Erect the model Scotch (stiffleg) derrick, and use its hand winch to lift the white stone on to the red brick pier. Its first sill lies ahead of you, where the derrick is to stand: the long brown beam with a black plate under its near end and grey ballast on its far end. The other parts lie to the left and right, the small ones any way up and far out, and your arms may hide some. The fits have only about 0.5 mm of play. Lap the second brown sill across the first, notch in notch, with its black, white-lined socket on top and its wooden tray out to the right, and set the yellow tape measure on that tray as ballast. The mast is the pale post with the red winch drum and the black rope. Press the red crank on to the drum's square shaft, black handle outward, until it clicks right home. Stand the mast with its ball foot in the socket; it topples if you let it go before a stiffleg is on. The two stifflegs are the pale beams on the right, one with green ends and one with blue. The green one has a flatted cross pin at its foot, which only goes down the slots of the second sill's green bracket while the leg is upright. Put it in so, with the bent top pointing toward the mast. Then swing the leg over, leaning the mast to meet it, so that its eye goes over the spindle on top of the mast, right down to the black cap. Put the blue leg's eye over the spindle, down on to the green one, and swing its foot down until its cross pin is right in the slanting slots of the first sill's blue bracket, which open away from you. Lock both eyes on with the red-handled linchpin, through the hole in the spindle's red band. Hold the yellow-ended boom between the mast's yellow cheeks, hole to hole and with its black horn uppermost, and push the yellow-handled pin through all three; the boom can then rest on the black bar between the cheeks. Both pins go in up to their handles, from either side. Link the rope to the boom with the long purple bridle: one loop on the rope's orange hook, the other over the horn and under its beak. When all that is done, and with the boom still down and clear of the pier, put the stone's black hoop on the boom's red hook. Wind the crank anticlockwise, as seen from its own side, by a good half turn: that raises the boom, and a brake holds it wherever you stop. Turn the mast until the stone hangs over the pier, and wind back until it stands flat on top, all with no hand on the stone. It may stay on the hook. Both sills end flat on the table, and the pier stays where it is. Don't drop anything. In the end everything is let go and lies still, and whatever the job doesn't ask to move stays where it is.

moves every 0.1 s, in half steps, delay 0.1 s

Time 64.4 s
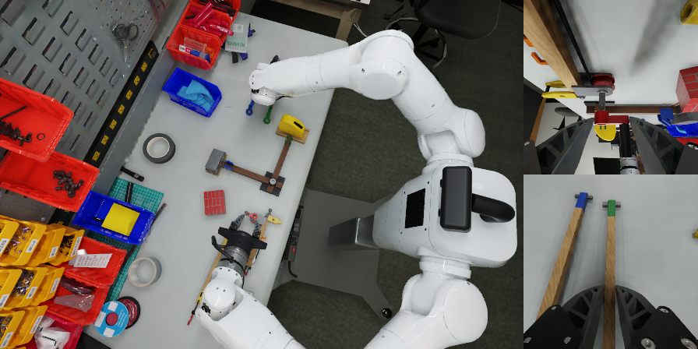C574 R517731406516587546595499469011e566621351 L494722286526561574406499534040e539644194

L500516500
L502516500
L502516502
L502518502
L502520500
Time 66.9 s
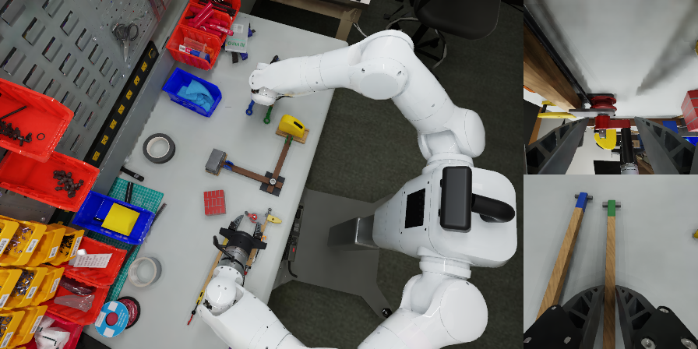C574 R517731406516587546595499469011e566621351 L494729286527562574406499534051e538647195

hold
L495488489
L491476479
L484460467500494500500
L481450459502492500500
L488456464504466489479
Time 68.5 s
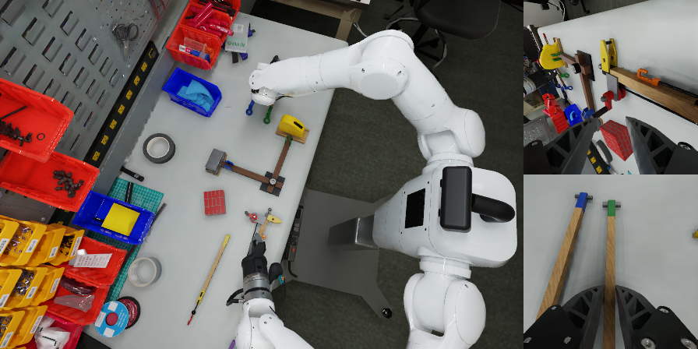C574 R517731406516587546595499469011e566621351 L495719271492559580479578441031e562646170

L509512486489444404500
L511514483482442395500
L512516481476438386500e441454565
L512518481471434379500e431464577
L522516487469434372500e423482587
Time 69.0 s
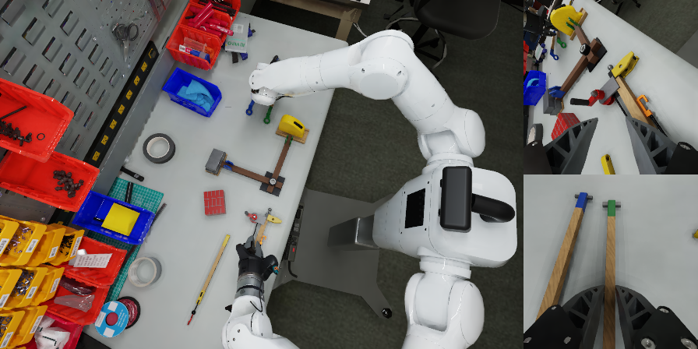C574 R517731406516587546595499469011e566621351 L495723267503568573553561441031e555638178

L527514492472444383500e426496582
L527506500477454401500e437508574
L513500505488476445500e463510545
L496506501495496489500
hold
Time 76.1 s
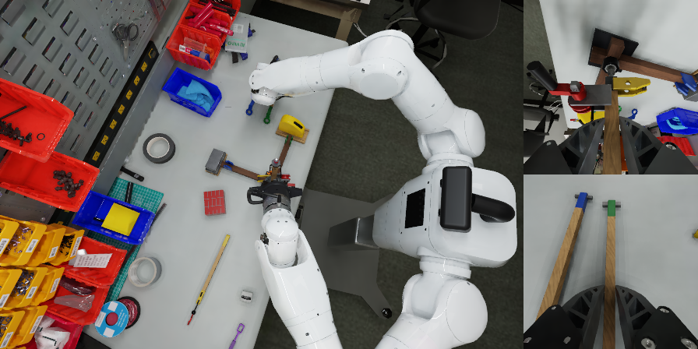C574 R517731406516587546595499469011e566621351 L512707316502571570400499504016e542641190

L500512500
L500510500
L500510500
L500510500
L500510500
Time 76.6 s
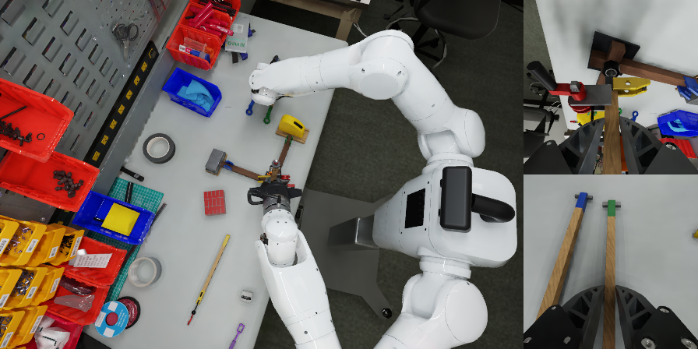C574 R517731406516587546595499469011e566621351 L512709316502571571400499504016e542642190

L500508500
L500506500
hold
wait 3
R500482500
R500464500
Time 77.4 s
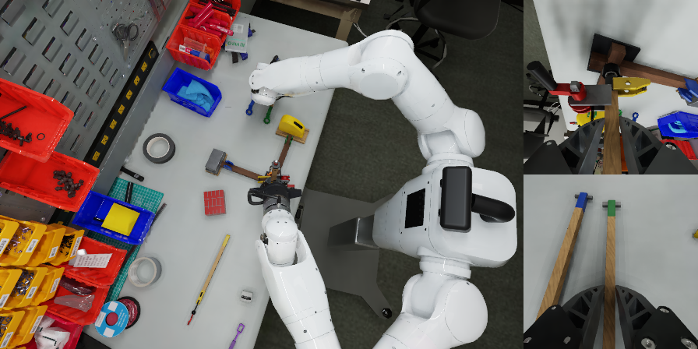C574 R517731406516588546595499469011e567620351 L512710316502571570400499504016e542642190

R498436500501500504490
R500418500
R501406487504498528490
R502404473508496552490
R517402439492490563490
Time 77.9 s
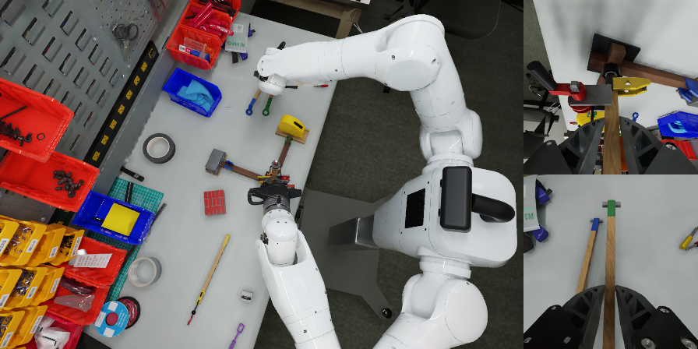C574 R516712405502588548594515469011e580608350 L512710316502571570400499504016e542642190

R518404418479482568490
R520418407457476557490
R523436401442468542490
R520440405434466533490
R520444405429466528490e610562567
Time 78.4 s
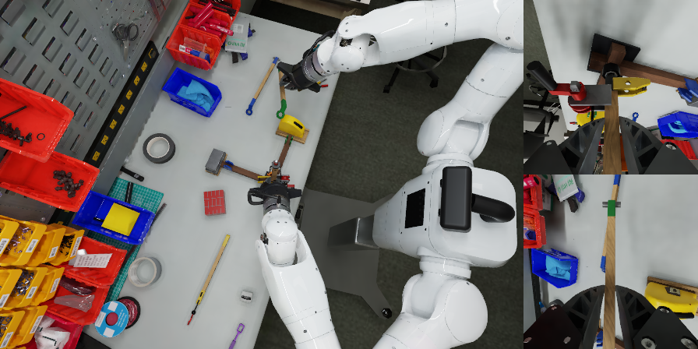C574 R519692382452587511583549475011e625598363 L512710316502571570400499504016e542642190

R516450418431470522490e563562562
R515458431436474515490
R513468431431478493490
R513472431427482476490
R505482450439490465490
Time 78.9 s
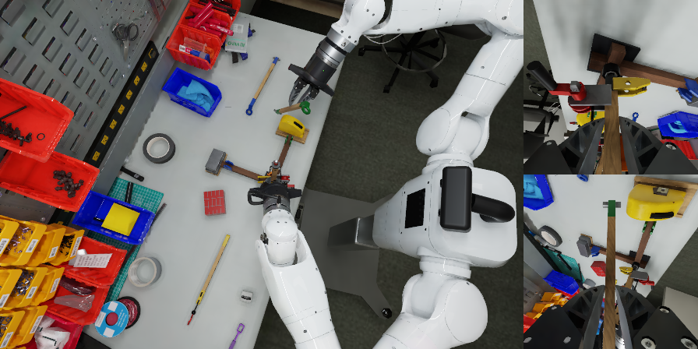C574 R525681359452568444588534466011e636613379 L512710316502571570400499504016e542642190

R504496464449494456490
R501516485471496472490
R499534504489500488490e465512508
R502528508
R504524507
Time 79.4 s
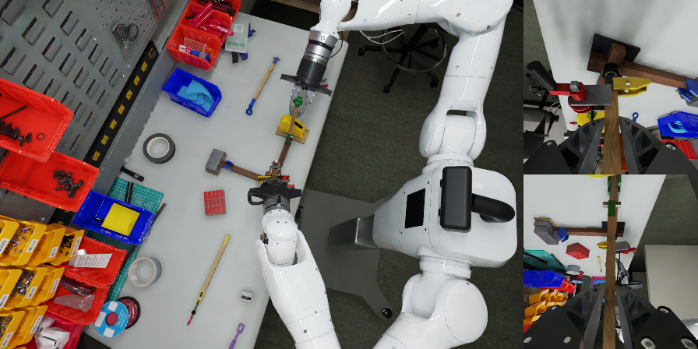C574 R526683352469556423593502464011e622620386 L512710316502571570400499504016e542642190

R501512504
R500504502
hold
hold
R500508502
R500514502
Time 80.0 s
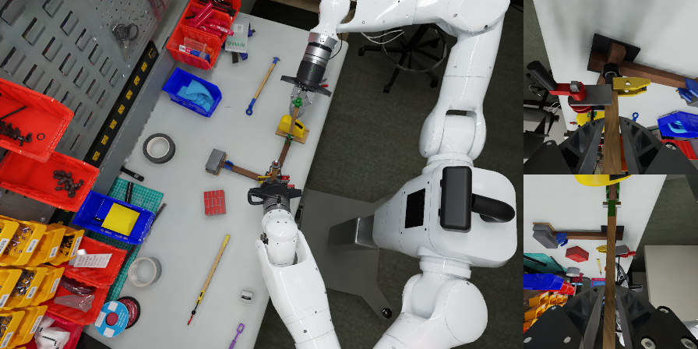C574 R526685353470556423593501464011e621620387 L512710316502571570400499504016e542642190

R502516502
R502512500
R500510500
R500510500
R500510500
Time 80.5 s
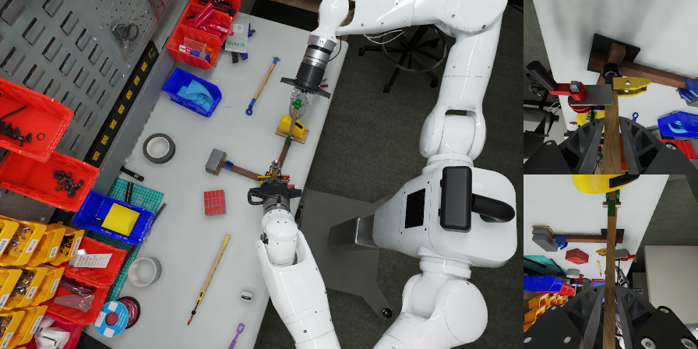C574 R527688354469556423593501464011e621621387 L512710316502571570400499504016e542642190

R500510498
R500510500
R500512500
R502516500
R500500500500500500490
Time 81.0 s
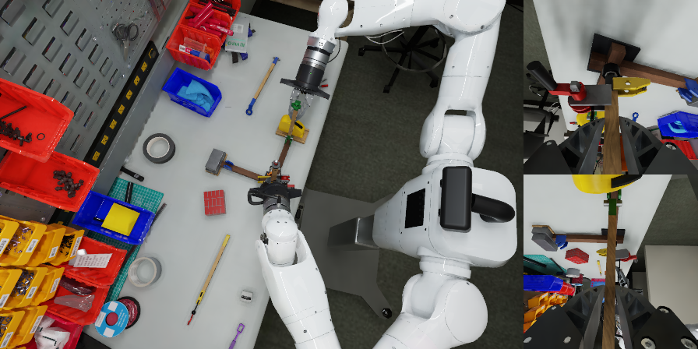C574 R526689353469555423593502464011e620621388 L512710316502571570400499504016e542642190

R500500500
hold
hold
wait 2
R502496502498500502490
R504494501497500505490
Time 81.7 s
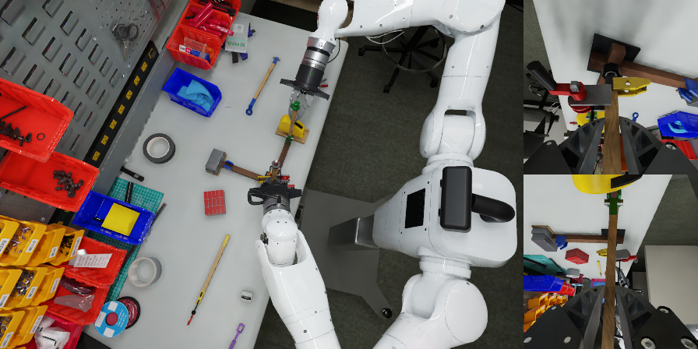C574 R526689353469555423593502464010e620622388 L512710316502571570400499504016e542642190

R502500502
R502506500
R500506500
R502506500
R500508500
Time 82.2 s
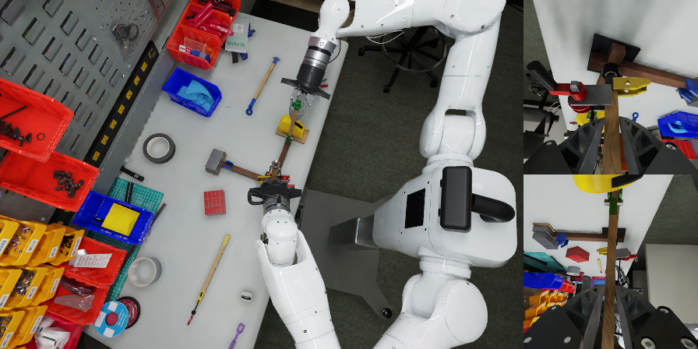C574 R526689353468554422593503464010e621622388 L512710316502571570400499504016e542642190

R500510500
R500514500
R500500500
R500500500500500500490
hold
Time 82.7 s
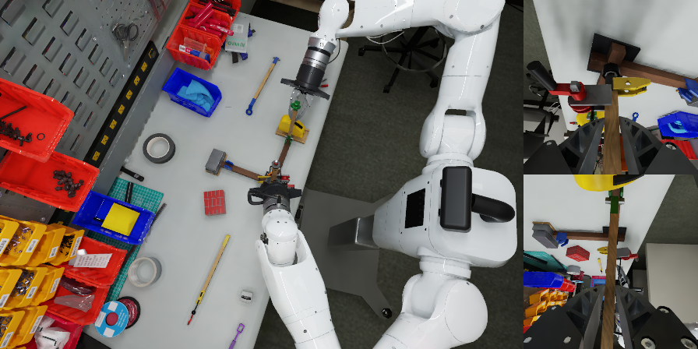C574 R526689353468553422593504464011e621623388 L512710316502571570400499504016e542642190

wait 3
R502498502
R504494501498500502490
R502498502
R502504500
R502508500
R502508498
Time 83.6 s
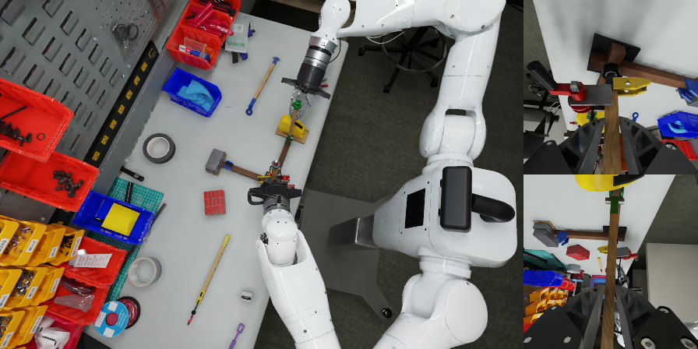C574 R526689353467553422593505464011e622623389 L512710316502571570400499504016e542642190

R502510500
R502514500
R502516500
R500500500500500500490
R500500500
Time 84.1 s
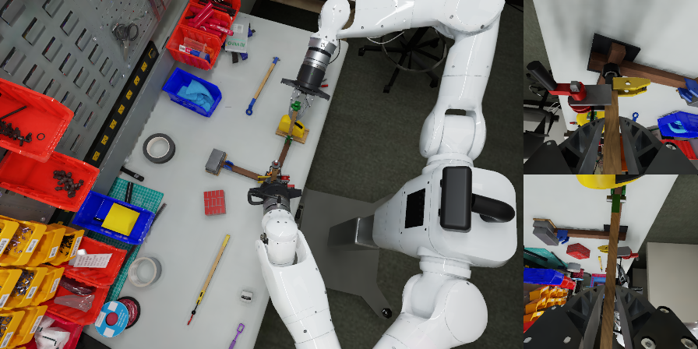C574 R526689353467552421593506465011e622624389 L512710316502571570400499504016e542642190

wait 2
R502498502498502500490
R505496503496502501490
R505500503
R502504500
R500504500
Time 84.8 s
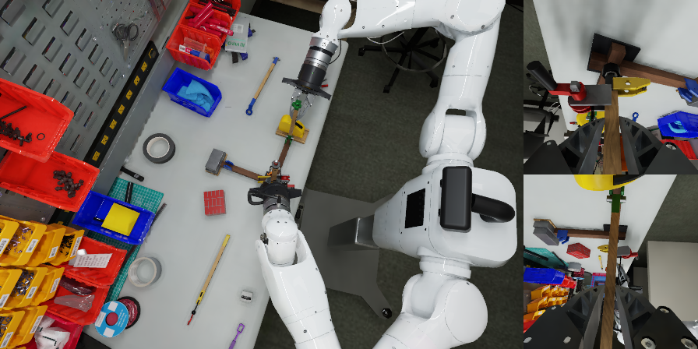C574 R527689353466551421593506464011e623624389 L512710316502571570400499504016e542642190

R500506500
R500508498
R500508498
R500510500
R500510500
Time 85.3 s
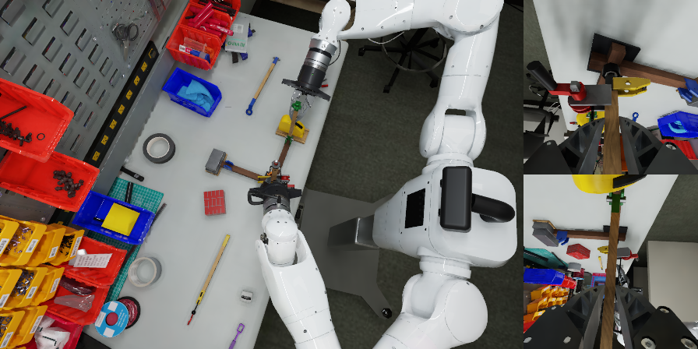C574 R527690353466550421593506464011e623625390 L512710316502571570400499504016e542642190

R500510500
R500510500
R500510500
R500508498
R500508498
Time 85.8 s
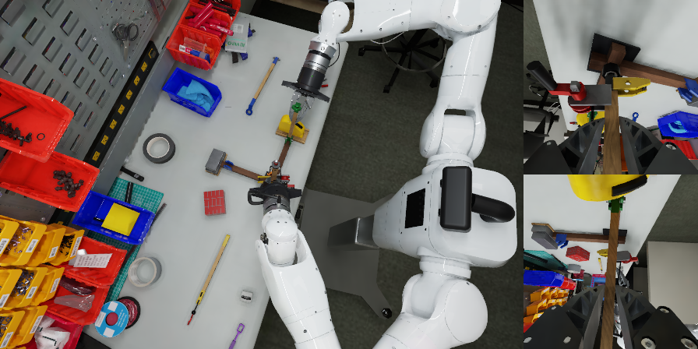C574 R527693354466551421593506464011e622626390 L512710316502571570400499504016e542642191

R500506498
hold
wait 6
R499502494506500499490 L500500502498500502490
R495502489509500496490 L501500504495500503490
R494502483515500493490 L501500506491500504490
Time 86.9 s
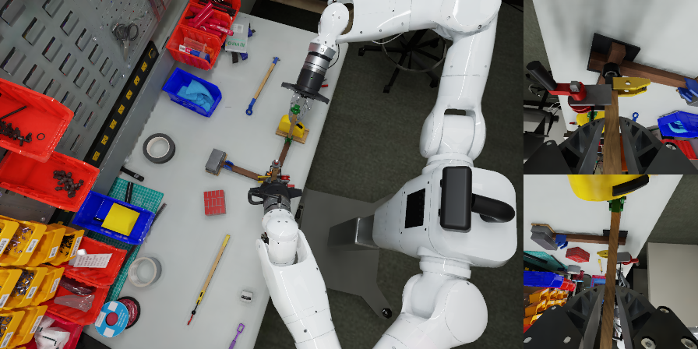C574 R526694353466552422593506464011e622624389 L512710316502571570400498504016e541642191

R493504479519500492490 L501500506491500504490
R492504475523500491490 L501500506489500505490
R492506475523500491490 L501502506489498505490
R496504484515498495490 L501500504493500504490
R497506486513498495490 L501500504495500503490
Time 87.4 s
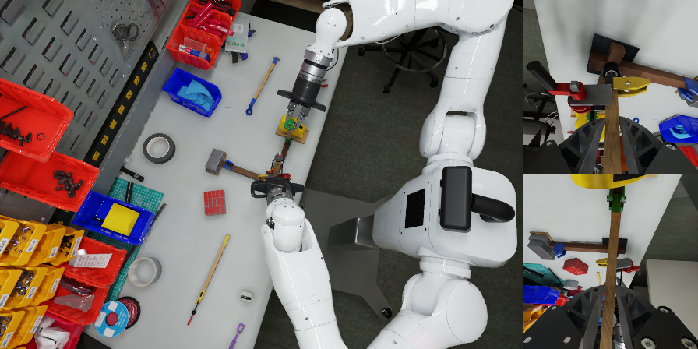C574 R524694347470567432593506465011e618615383 L513711318499577564400495504016e539639196

R495506485513500495490 L501500504492500502490
R496506484513500495490 L501500504492500502490
R497506486513500495490 L500500502493500504490
R497506486513500495490 L500500502495500503490
R497506488511500495490 L500500502494500501490
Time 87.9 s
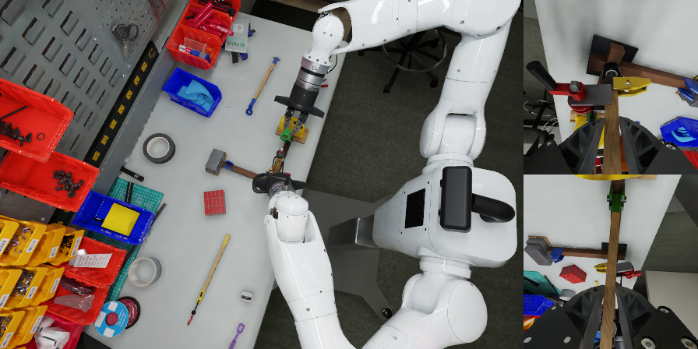C574 R523695344473575440594506466011e616610378 L514711319497581559400493505016e538637199

R498506492509500496490 L498500502494498501490
R498506492507500496490 L498500502
R499504496 Le504482507
Le503482505
hold
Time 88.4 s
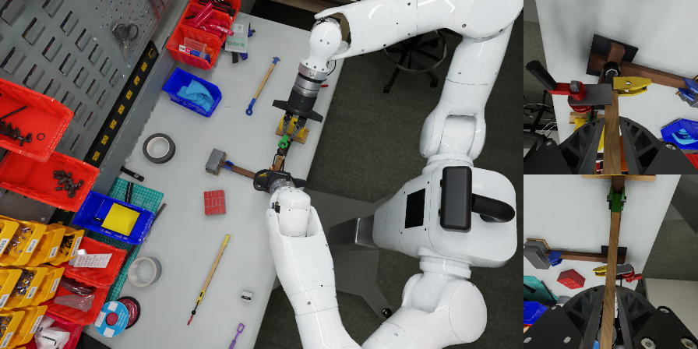C574 R522696342475579444594506466011e613607375 L514711320496582557400492505016e538635201

hold
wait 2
R500504498503498497490 L497500497504498499490
R499504494505496495490 L497500495510496498490
R499506494507498494490 L497498495509498496490
R499506494507500496490 L497500497507500496490
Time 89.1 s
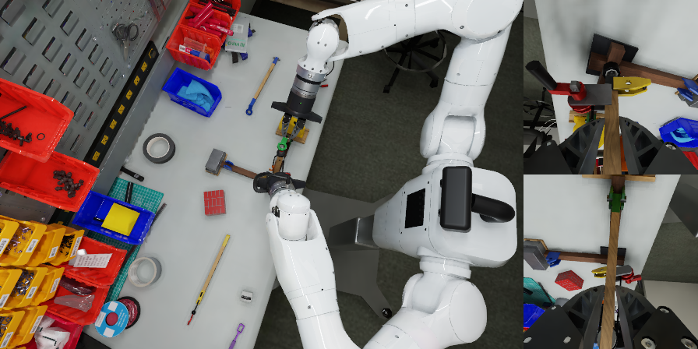C574 R522696341477581446595505468011e612606374 L513711319496580559400493504016e539635199

R499506494505500497490 L497500497508500498490
R499506494505500497490 L499500496508500498490
R499506494507500496490 L499500496506500499490
R499506494507500496490 L497500497506500499490
R499506494508500498490 L497500497508500498490
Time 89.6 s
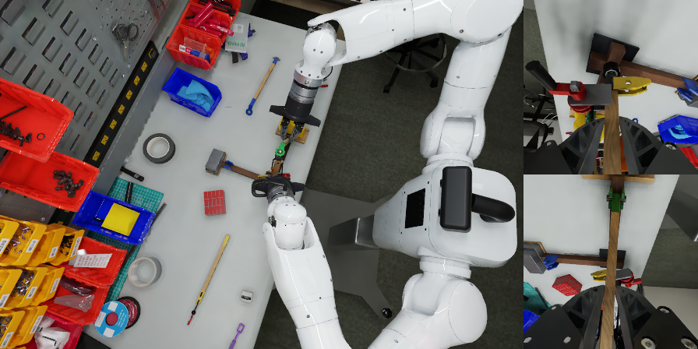C574 R521697339480584450595504468011e609604370 L513711318498577564400495503016e540637196

R498506492508500498490 L499500494507500496490
R498508492507500496490 L499500494507500496490
R496508493507500496490 L497500497507500496490
R499508494507500496490 L497500497508500498490
R499508494509500496490 L499500494508500498490
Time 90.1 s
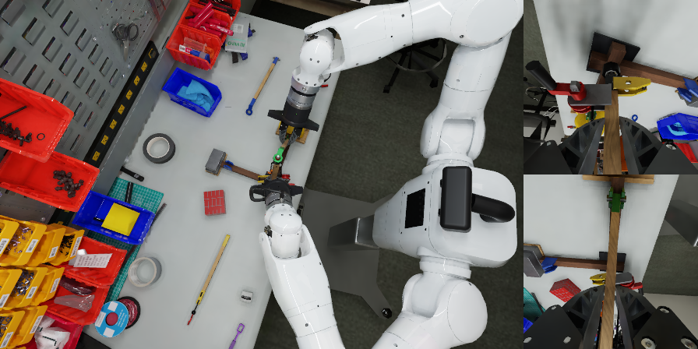C574 R520698337482588456595504468011e607602367 L513710317500573568400497503016e541639193

R499508494509500496490 L499500494508500498490
R499506494507500496490 L499500496508500498490
R499506496 L499500496506500499490
R499506496506500499490 L499500496505500497490
R500504498
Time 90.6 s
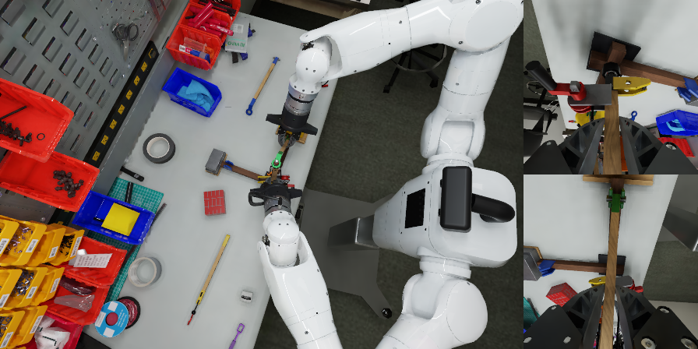C574 R520699336484591461595504469011e604600363 L512710316501569572400499503016e542641190

R500500500500500500490 L500500500500500500490
R500500500500500500490
hold
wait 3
R500500500500500500522 L500500500500496500490
R500500500500500500522 L500500500500492500490
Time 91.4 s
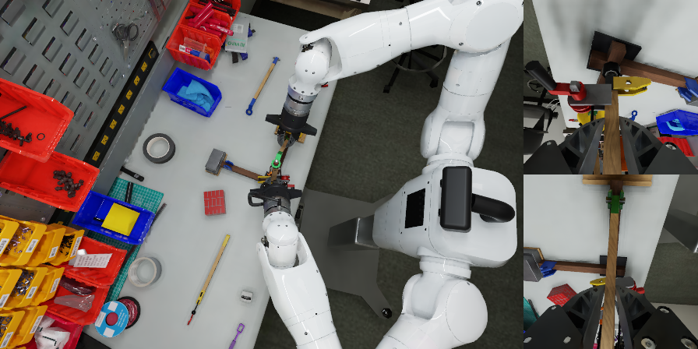C574 R519700336484591463595504468013e604599362 L512710316501569572400499502016e542642189

R503484505500500500516 L500500500502482500490
R507468513 L500502500502474500490
R502454528504500499500 L500502500500468500490
R501450541508502498500 L502502500500464500490
R492472557519504494500 L502502498500468502490
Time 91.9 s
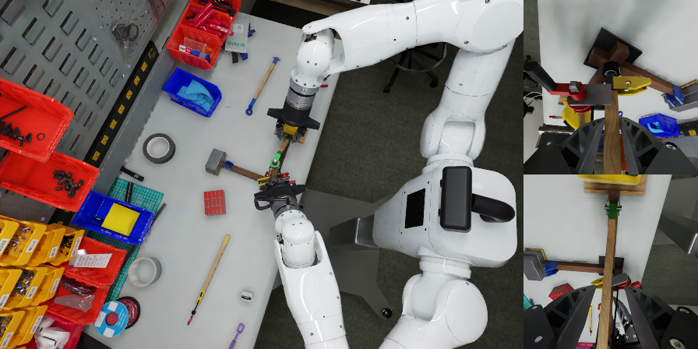C574 R521694339485592464595503469031e605599361 L512710316485569571402500480016e543643188

R485498569526504490500 L502502500500472500490
R481514570530502487500 L502502500500474500490
R481520570530504487500 L502502500500478500490
R486514548521504491500 L502502500500486500490
R488516548521502491500 L502502502500486500490
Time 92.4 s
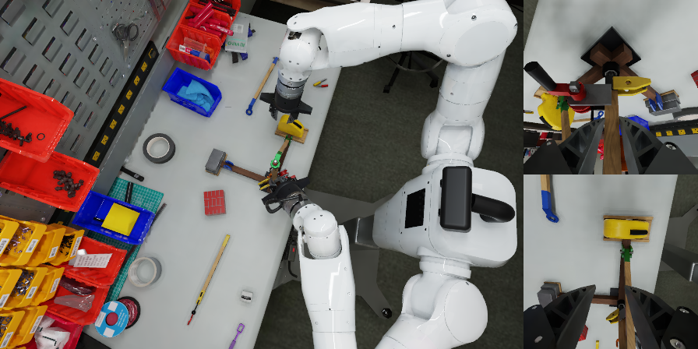C574 R517694356494599488594502467031e596598354 L511710316468568566410499457016e542643190

R485522561526502488500 L502502502500480500490
R488518546521502491500 L502502502500486500490
R486518548521504491500 L502502502500486500490
R483520561528504488500 L502502500500480498490
R488518546520502489500 L502502502500486500490
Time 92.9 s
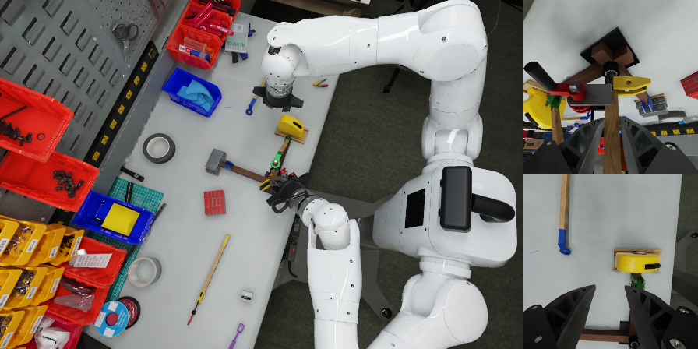C574 R514699369503600509594500465031e586601348 L511710316458568560418499443016e540642194

R486518546521502491500 L502502502500486500490
R484520563528504489500 L502502502500482498490
R488518546521502491500 L502502502500486500490
R488518546520502489500 L502502502500486500490
R485518561528504488500 L502502502502482498490
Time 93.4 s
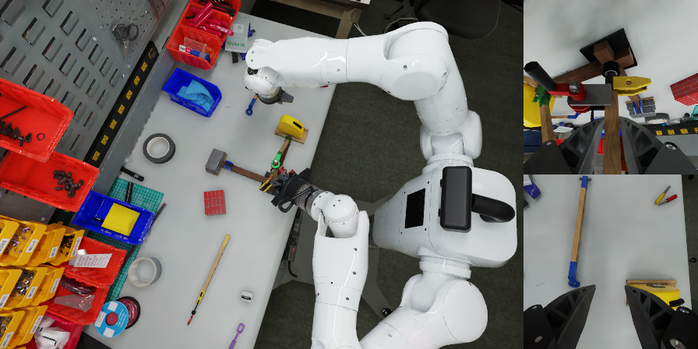C574 R511704382512595529593499464031e574608342 L511710316450568554426499432016e536641201

R488518546521504491500 L502502502500486498490
R488518548521502491500 L502502502500486500490
R485520561528502488500 L502502502500482500490e487508534
R487520544521502491500e458556479 L504502501500488500490e490506527
R487518544519504492500 L502502502502488498490
